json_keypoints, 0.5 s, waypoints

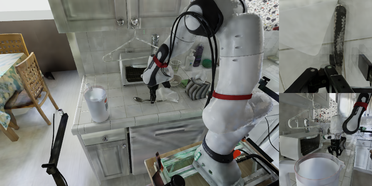R 490 86 221, -1 1 -100, -96 28 2, 37. Camera -216 437 925, 73 -26 -63, -34 -94 0
{"arm": {"points": [491.6, 84.0, 341.3, 517.1, 77.7, 220.8, 462.6, 93.5, 221.8]}}

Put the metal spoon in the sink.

{"arm": {"points": [498.8, 83.9, 332.2, 525.8, 75.8, 212.1, 470.8, 91.9, 212.3]}}
